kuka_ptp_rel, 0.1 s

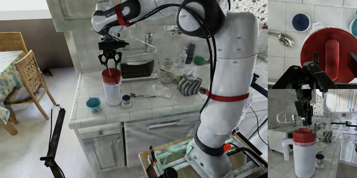R joints 23 16 6 -96 2 108 32, 533 312 483, -12 1 -99, 6 100 0, 46. Camera -216 437 925, 73 -26 -63, -34 -94 0

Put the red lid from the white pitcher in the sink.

PTP_REL {A1 0.01, A2 0.10, A3 0.00, A4 -0.29, A5 -0.01, A6 0.39, A7 0.01}
GRIP(46.5)
